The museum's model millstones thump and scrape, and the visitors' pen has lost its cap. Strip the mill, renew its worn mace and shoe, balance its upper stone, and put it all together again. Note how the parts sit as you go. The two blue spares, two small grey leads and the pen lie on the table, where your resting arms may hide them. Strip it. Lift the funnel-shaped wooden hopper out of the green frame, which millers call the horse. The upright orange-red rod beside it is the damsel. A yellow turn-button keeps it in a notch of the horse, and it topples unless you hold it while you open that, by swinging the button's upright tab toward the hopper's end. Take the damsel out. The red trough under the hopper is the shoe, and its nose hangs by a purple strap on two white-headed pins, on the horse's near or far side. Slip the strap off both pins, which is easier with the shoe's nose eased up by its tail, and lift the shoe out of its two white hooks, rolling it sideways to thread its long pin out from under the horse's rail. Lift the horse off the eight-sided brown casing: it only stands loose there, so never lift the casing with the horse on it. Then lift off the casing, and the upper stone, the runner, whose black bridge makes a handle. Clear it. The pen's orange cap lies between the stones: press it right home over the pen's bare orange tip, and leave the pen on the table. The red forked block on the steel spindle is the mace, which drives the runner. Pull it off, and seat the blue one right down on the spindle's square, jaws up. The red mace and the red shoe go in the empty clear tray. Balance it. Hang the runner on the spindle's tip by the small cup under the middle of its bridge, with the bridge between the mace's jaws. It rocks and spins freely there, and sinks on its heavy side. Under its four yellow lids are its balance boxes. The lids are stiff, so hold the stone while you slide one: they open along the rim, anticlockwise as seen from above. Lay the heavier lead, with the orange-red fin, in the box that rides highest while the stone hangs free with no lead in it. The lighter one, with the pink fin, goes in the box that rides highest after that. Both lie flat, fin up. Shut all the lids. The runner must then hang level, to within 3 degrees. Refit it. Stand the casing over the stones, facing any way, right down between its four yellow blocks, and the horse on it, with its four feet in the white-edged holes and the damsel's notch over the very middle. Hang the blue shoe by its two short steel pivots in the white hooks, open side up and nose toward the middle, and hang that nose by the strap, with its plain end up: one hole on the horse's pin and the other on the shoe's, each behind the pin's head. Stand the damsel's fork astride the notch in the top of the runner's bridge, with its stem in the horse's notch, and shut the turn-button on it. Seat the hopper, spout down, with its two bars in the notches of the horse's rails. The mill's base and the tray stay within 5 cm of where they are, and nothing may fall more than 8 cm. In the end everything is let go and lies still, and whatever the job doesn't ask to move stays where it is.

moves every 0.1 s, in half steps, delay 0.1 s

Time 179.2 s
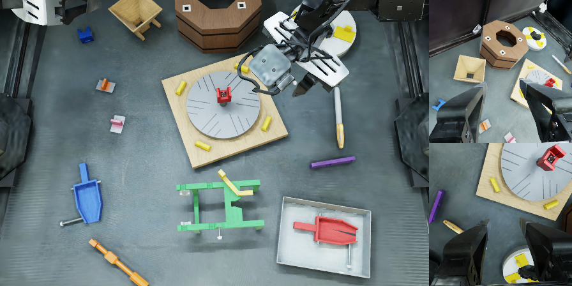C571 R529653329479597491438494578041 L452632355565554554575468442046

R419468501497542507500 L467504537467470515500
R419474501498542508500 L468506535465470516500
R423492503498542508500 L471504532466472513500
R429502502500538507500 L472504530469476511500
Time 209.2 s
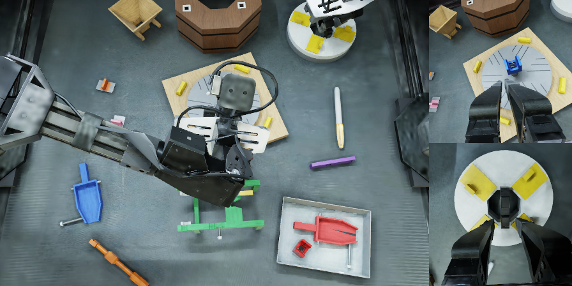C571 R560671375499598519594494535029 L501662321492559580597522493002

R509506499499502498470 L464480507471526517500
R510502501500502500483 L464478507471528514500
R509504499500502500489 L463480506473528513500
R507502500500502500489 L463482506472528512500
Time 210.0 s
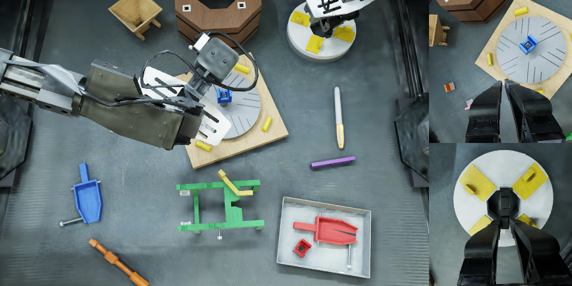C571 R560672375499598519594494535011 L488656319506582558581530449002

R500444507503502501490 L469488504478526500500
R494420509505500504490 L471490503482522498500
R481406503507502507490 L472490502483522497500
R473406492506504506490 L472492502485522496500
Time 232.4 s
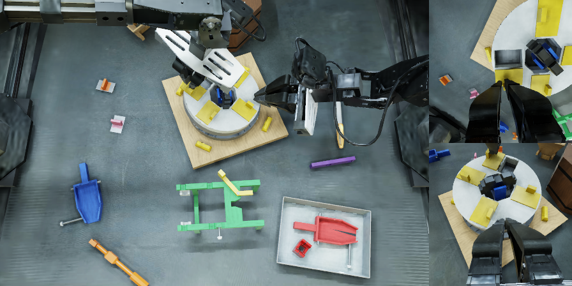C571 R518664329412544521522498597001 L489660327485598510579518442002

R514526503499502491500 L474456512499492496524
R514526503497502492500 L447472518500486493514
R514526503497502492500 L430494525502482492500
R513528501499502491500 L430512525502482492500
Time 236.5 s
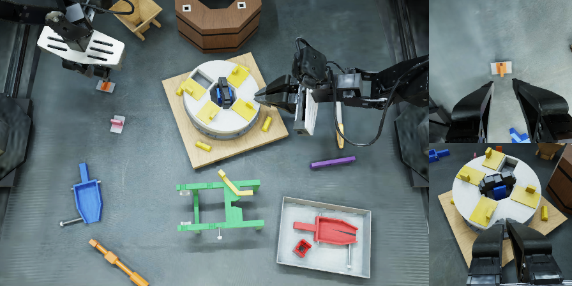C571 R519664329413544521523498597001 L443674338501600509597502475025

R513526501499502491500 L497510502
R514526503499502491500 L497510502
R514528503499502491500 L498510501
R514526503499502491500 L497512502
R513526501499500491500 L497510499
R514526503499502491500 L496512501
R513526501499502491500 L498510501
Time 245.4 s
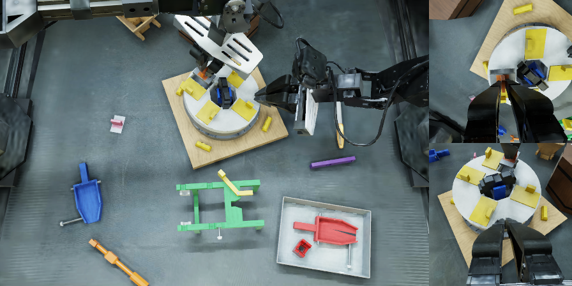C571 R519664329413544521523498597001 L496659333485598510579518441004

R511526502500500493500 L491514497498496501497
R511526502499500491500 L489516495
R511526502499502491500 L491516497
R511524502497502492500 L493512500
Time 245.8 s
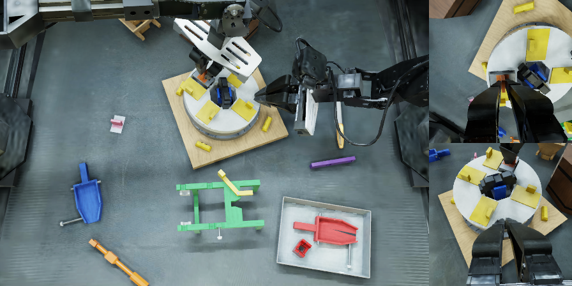C571 R519664329413544521522497597001 L495662332484598510579518442004

R511526502497502492500 L490510499
R511526502499502491500 L491512501
R512526499499502491500 L491514501
R511526502497502492500 L490508499
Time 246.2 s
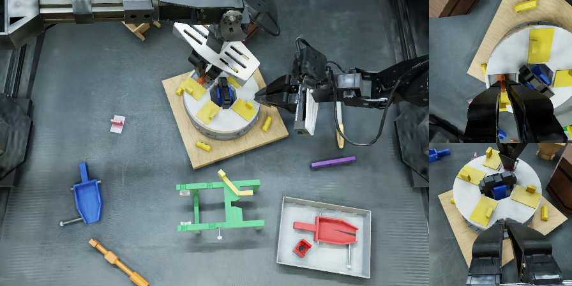C571 R519664329413544521522498597001 L495665332484598510579519441004

R512526504499502491500 L492510498
R511526502500502493500 L493510500
R511526502500502493500 L491510501
R511524502497502492500 L494504502
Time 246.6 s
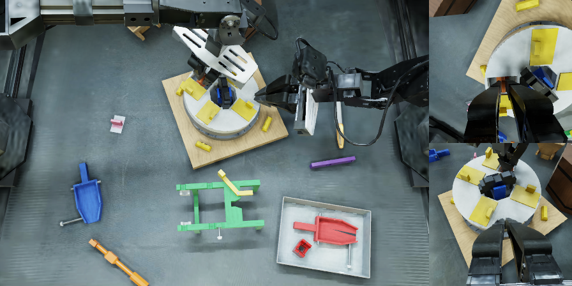C571 R519664329413544521522497597001 L494667332484598510579519441004

R513526501497502492500 L494500499
R513526501499502491500 L494498499
R510526501499500491500 L494498499
R513528501499502491500 L494496502
R513526501499502491500 L494496502
R513526501499502491500 L496496501
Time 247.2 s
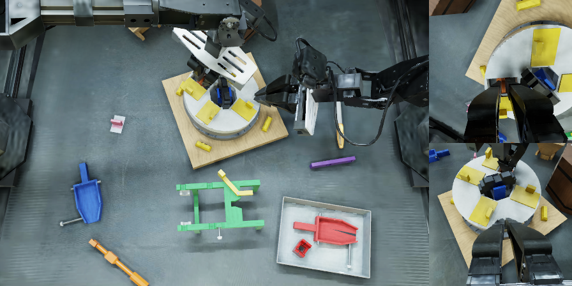C571 R519664329413544521523498597001 L494668332484598510579519442004

R513526501499502491500 L496496501
R511526502499500491500 L496496501
R513526501499500491500 L496496501
R513528501499502491500 L494496502
R512528499497502492500 L496494501
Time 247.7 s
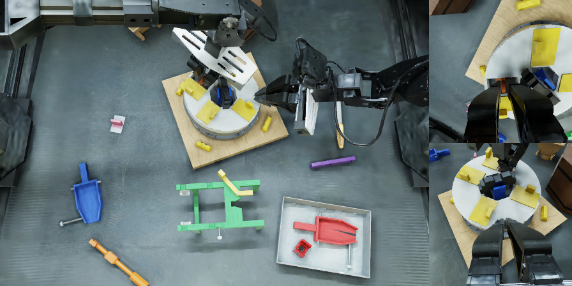C571 R519664329413544521522497597001 L494668332484598509579518442004

R513526501497502492500 L497496502
R511526502497502492500 L497496502
R512526499499502491500 L497496502
R513526501499502491500 L497496502
R511526502499502491500 L497496502
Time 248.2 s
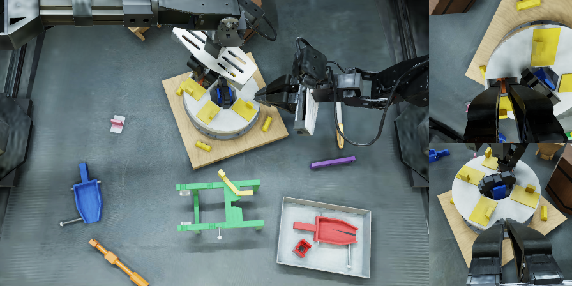C571 R519664329413544521523498597001 L494668332484598509579518442004

R513528501499500491500 L497496502
R512528499499500491500 L497496502
R512526499499502491500 L497496502
R512526499497502492500 L497498502
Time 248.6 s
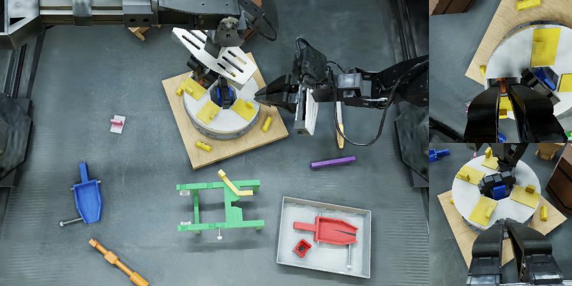C571 R519664329413544521522497597001 L494668332484598509579518442004

R513526501497502492500 L498496501
R511526502499500491500
R510524501500502493500
R513526501499502491500 L500496500
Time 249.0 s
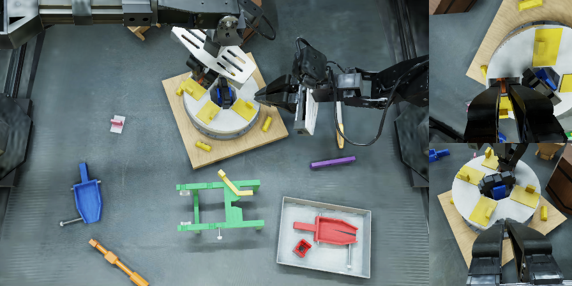C571 R519664329413544521522497597001 L494668332484598509580518442004

R513526501497502492500
R512524499497500492500 L500500500
R513528501499502491500 L502500499500500500514
R513528501499502491500 L500500500500500500509
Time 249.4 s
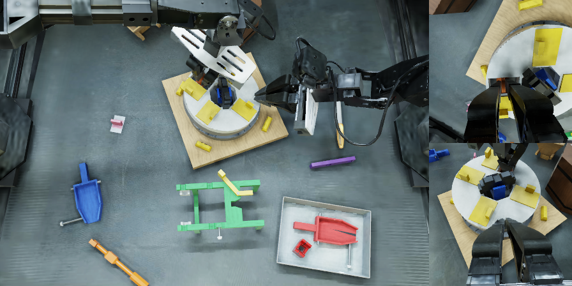C571 R519664329413544521522497597001 L494668332484598509580518442005

R512526499497502492500 L500500500500500500505
R511526502499502491500
R512526499499500491500
R512526499499500491500
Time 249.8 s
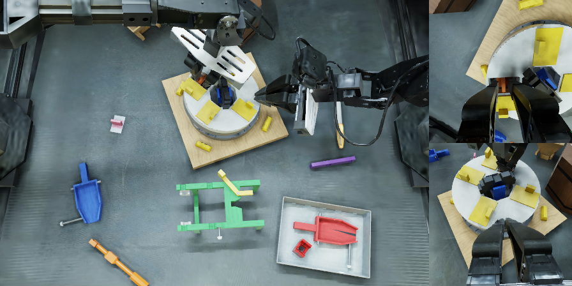C571 R519664329413544521523497597001 L493668332484598509580518442012

R512526499499500491500
R511526502497502492500 L508476494
R511526502499502491500 L516448494501502497500
R511526502497502492500 L506444479499502498493
R511526502497502492500 L491452468499502498493
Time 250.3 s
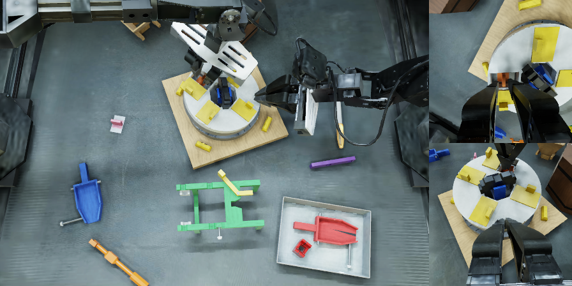C571 R519664329413544521522497597001 L494663332483598509580519443010

R511526502499502491500 L479468454
R510524501500502493500 L472484447498502501500
R512526499500502493500 L470496448497502502505
R512526499497502492500 L470502451497502502505
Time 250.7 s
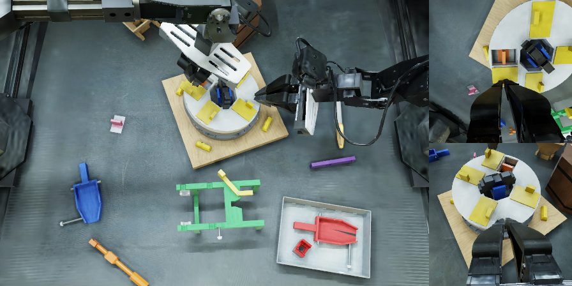C571 R519664329413544521523497597001 L490658326483598508580518443001

R513526501497502492500 L478516467498502501505
R511526502497500492500 L488530482
R511524502499500491500 L494526492
R512526499499502491500 L498516494
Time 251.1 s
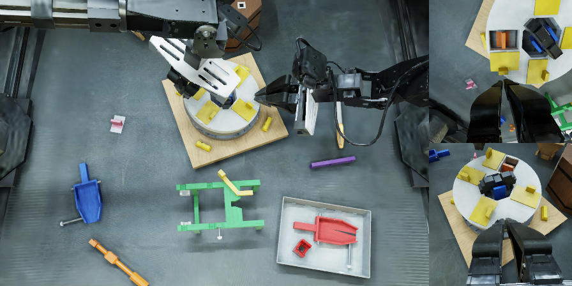C571 R519664329412544521522498597001 L486660321483598507580518443001

R513528501499502491500 L507508507
R512526499499502491500 L517508518
R511526502499502491500 L522508526
R513528501499502491500 L523512531
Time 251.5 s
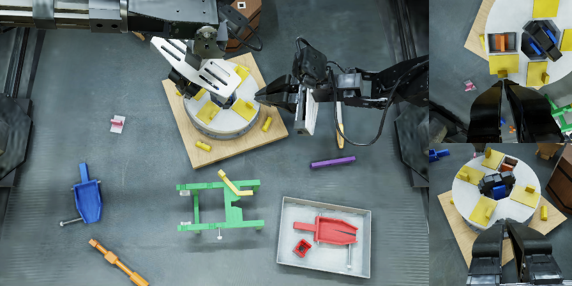C571 R519664329413544521523498597001 L487660322483598507580518442001

R511526502499502491500 L524514532
R511524502498502494500 L523512535
R511526502499500491500 L522514536
R513526501499500491500 L522514536
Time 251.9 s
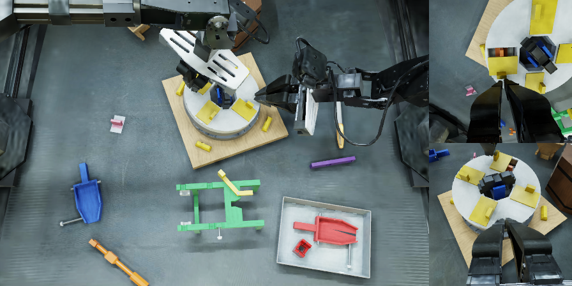C571 R519664329413544521523498597001 L490661326483598507580518442001

R512526499499502491500 L516512528
R510526501497502492500 L511510519
R511526502497502492500 L499504503
R511528502499502491500 L494496492
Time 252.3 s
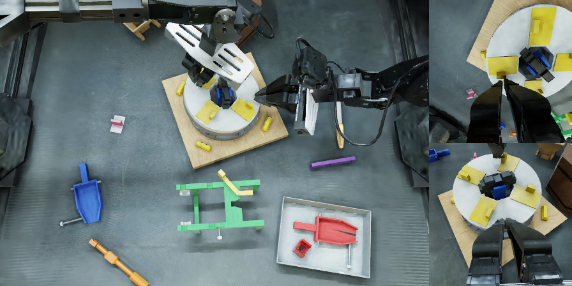C571 R519664329413544521522497597001 L492661328483598506580518442001

R510524501497502492500 L498476494
R511524502500502493500 L507454496
R511526502499502491500 L511462498
R511526502497502492500 L509478496
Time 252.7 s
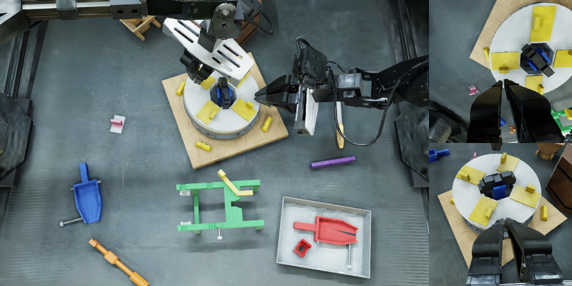C571 R519664329413544521522497597001 L491657328482598506580519443001

R510526501497502492500 L507492496
R511524502498502494500 L508496497
R510524501500502493500 L508496497
R511524502500502493500 L508496497
R511526502497502492500 L507498496
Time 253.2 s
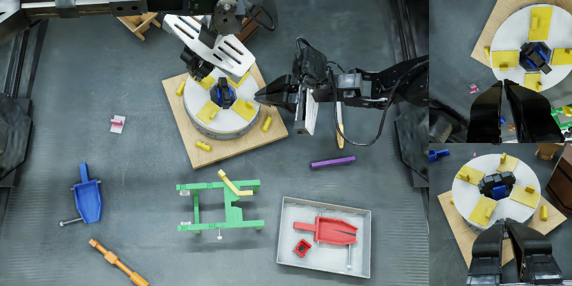C571 R519664329413544521523497597001 L491656328482598506580519443001

R511524502497502492500 L508498497
R513526501499500491500 L508496494
R512526499499500491500 L507496496
R511526502497502492500 L507498496
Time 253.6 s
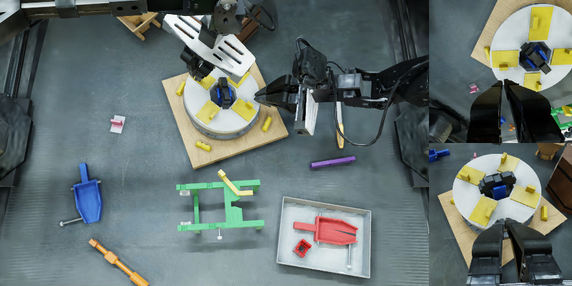C571 R519664329413544521522497597001 L491656328482598506580519443001

R511526502497502492500 L507496496
R511526502497502492500 L507496496
R510524501499502491500 L508498497
R513526501499502491500 L508498494
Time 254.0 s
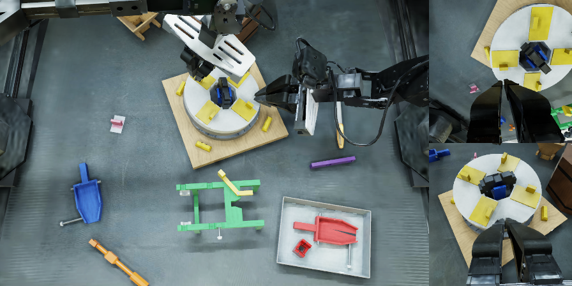C571 R519664329412544521522497597001 L491656328482598506580519443001

R513526501499502491500 L505498497
R512528499499502491500 L503500498
R512526499497502492500 L505498497
R510526501499500491500 L505500497
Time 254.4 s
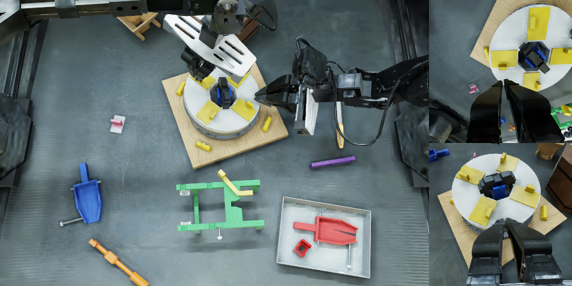C571 R519664329413544521523498597001 L492655328482598507580518443001

R511526502499500491500 L503500498
R511526502497502492500 L503500498
R511524502498502494500 L503500498
R511526502497502492500 L503500498
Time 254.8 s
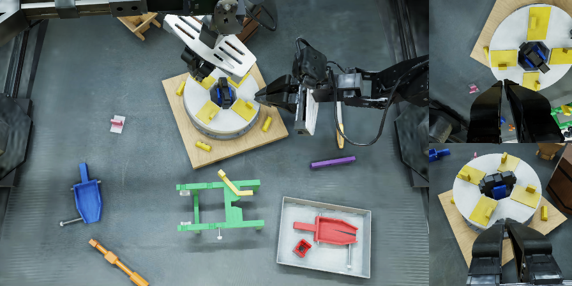C571 R519664329413544521522497598001 L492655328482598507580518443001

R510526501499502491500
R511524502497502492500
R501508502498502497500 L503504493499518498500
R488492501498500501500 L503510491497534499500
R489488502 L504506488494542499500
R490482507501502502500 L506500484493542500500
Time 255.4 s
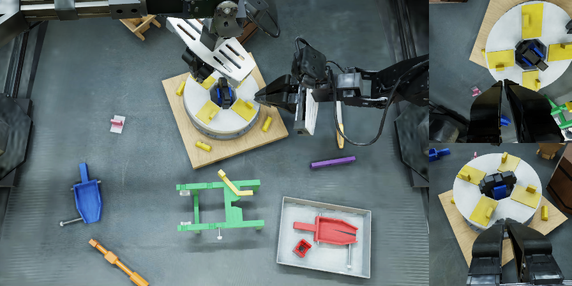C571 R518664329413544521522498598001 L492656327484598508572517433001

R501480504 L506502484491542501500
R509480503 L506506484491542501500
R519472499 L509506484491540501500
R528466498 L511506483491540501500
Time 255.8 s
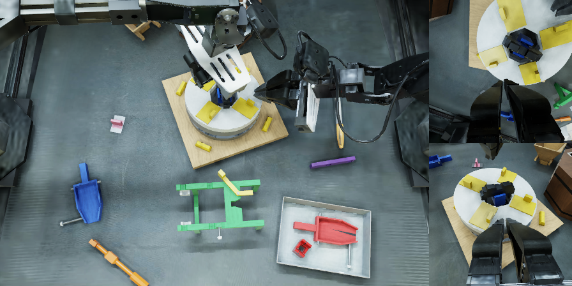C571 R519659329412543521522498597001 L491656325485599507553514416001

R522478497 L507506488494526502500
R513496498 L507508488494528502500
R507510500 L507510486492534503500
R506512498 L509510484491540501500
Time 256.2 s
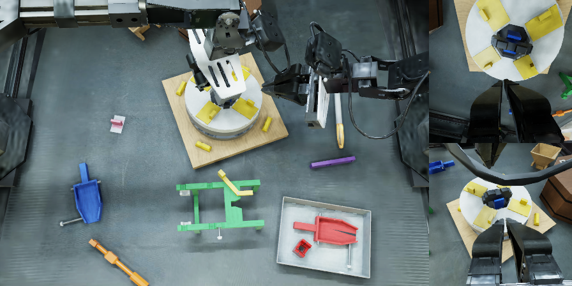C571 R521654329412542522523498597001 L491655323486599506535511407001

R504510499 L509512482492542503500
R503510501 L509512482491542501500
R504512499 L509512482491542501500
R504512499 L511512483489542502500
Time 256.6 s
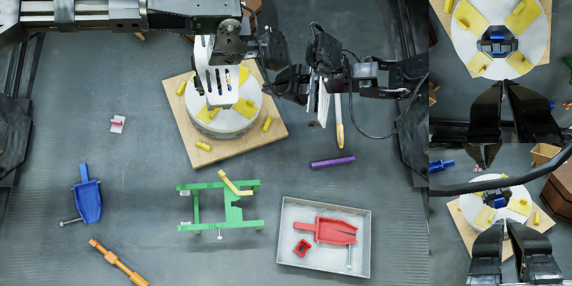C571 R521654329412543522523497597001 L491655321487599506511507401001

R503510501 L509512484491542504500
R504512499 L509512482491542504500
R503512501 L509512482491542504500
R503510501 L508514480489542502500
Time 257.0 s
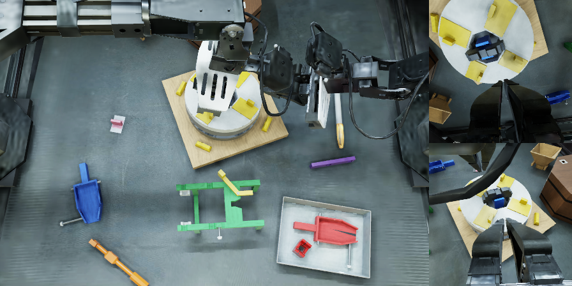C571 R521654329412542522523497597001 L491655320487599504485502401001

R503512501 L508510483491542501500
R504512499 L509510484491542501500
R504512499 L508512483489542502500
R503512501 L508512480489540502500
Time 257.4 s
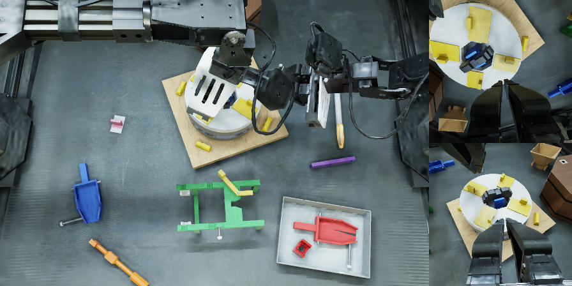C571 R521654329412542522523497597001 L491655319488599503460498409001

R503512501 L507510481489538505500
R503512501 L507508486492526503500
R503512501 L503510491497512502500
R504512499 L504510495
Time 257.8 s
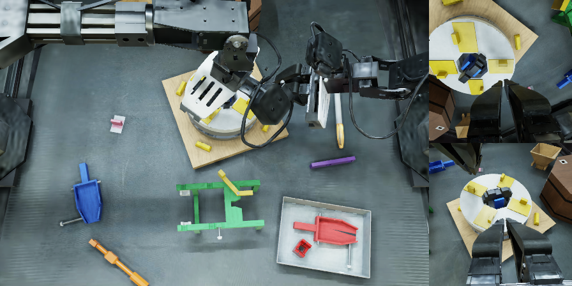C571 R521654329412542522523497597001 L492655318487599501443494418001

R503512498 L504510495
R503512501 L504510495
R503510501 L503510493
R503512501 L502510496
R503512501 L503508493
R503512501 L504508495
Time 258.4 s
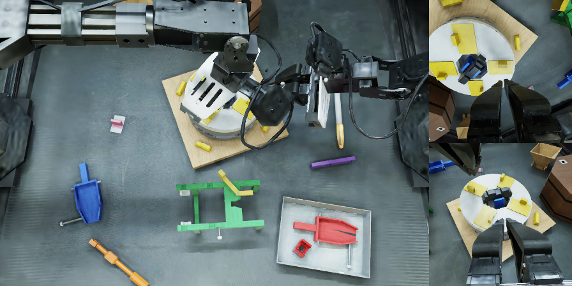C571 R521654329412542522523497597001 L492655318487599501443494418001

R504512499 L502508496
R504512499 L503506493
R503512501 L502508496
R503512501 L502508496
R503512501 L502506496
R503512501 L503506498
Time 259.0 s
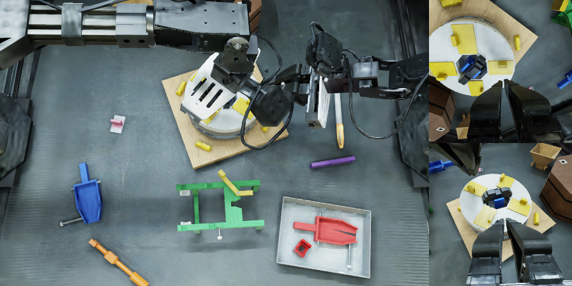C571 R521654329412542522523497597001 L492655318487599501443494418001

R503514501 L501508494
R504512499 L502508496
R503512501 L501506497
R503512501 L502508496
R503512501 L501508494
R504512499 L501508497
R504512499 L502508496
R504512499 L501508494
R503512501 L502506496
R503512501 L502506496
R490522514498498497500 L501512497487500502500
R476532528498496497500 L499518498474500501500
R478526532 L498516504479498502500
R478526532 L498514511489496502500
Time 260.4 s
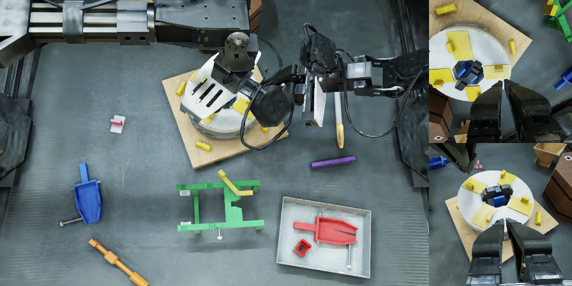C571 R520657330412544519520498598001 L492656316488599494442488420001

R479530526 L496512505495498503500
R482524524 L497512499
R492524517497502499500 L497512499
R500526507 L497512499
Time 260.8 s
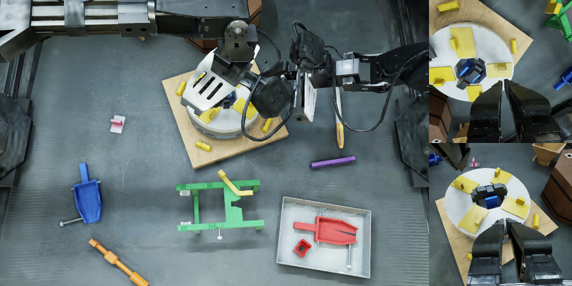C571 R517660333412544518519498598001 L492656317488599491443486419001

R503530505 L497512499
R506528506 L497512499
R511530505498502494500 L497512499
R515530504497504492500 L497510499
